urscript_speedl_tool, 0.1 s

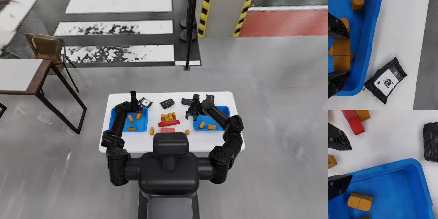R 192 1318 706, 1 99 11, 97 2 -25, 46. L -257 1323 793, -9 91 42, 98 1 19, 56. Camera 1437, -2 86 52, 100 2 0

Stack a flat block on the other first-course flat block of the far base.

speedl(in_tool([0.040, 0.158, 0.022, -0.04, -0.12, 0.44]), a=5) # right
rq_move(140) # right
speedl(in_tool([0.043, 0.012, -0.108, -0.22, -0.03, 0.38]), a=5) # left
rq_move(219) # left
